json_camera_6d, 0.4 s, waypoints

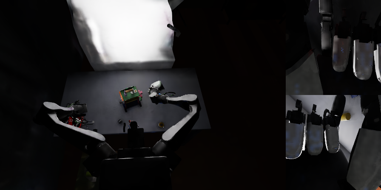R 136 -6 1333, -5 49 87, -3 87 -49, 32, tips 39 103 71, 42 45 77, 24 76 9, 40 74 -4, 55 72 -17. L -531 206 1162, 1 32 95, -100 -6 3, 29, tips 32 -98 73, 32 -43 75, 19 -71 12, 33 -72 -1, 47 -71 -13. Camera 1194, 1 -48 -88
{"right": {"position": [0.136, -0.006, 1.333], "rotation": [0.999, 0.046, 0.029, -0.026, 0.872, -0.490], "gripper": 0.032, "thumb": [0.039, 0.103, 0.071], "index": [0.042, 0.045, 0.077], "middle": [0.024, 0.076, 0.009], "ring": [0.040, 0.074, -0.004], "little": [0.055, 0.072, -0.017]}, "left": {"position": [-0.531, 0.206, 1.162], "rotation": [-0.068, 0.945, -0.319, -0.998, -0.063, 0.027], "gripper": 0.029, "thumb": [0.032, -0.098, 0.073], "index": [0.032, -0.043, 0.075], "middle": [0.019, -0.071, 0.012], "ring": [0.033, -0.072, -0.001], "little": [0.047, -0.071, -0.013]}}

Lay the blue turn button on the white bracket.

{"right": {"position": [0.136, 0.002, 1.347], "rotation": [0.999, 0.040, 0.031, -0.019, 0.871, -0.492], "gripper": 0.039, "thumb": [0.039, 0.103, 0.071], "index": [0.042, 0.046, 0.077], "middle": [0.024, 0.076, 0.009], "ring": [0.040, 0.074, -0.004], "little": [0.055, 0.073, -0.017]}, "left": {"position": [-0.531, 0.206, 1.162], "rotation": [-0.068, 0.946, -0.318, -0.998, -0.063, 0.026], "gripper": 0.035, "thumb": [0.032, -0.098, 0.073], "index": [0.032, -0.044, 0.075], "middle": [0.019, -0.071, 0.012], "ring": [0.033, -0.072, -0.001], "little": [0.047, -0.071, -0.013]}}
